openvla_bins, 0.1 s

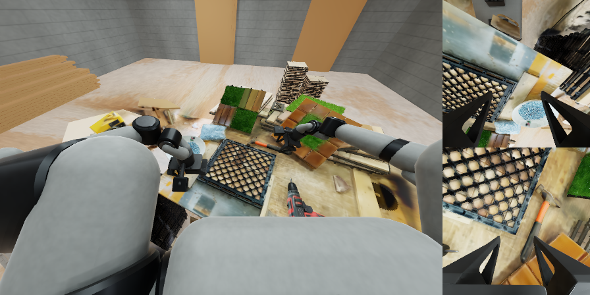R 303 -8 686, -38 49 79, 5 -84 54, 62. L -119 109 517, 0 69 72, -100 -1 1, 89. Base. Camera 597, 0 -69 -72

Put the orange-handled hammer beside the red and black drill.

128 125 132 127 131 134 164 128 128 128 128 128 128 253 128 128 128
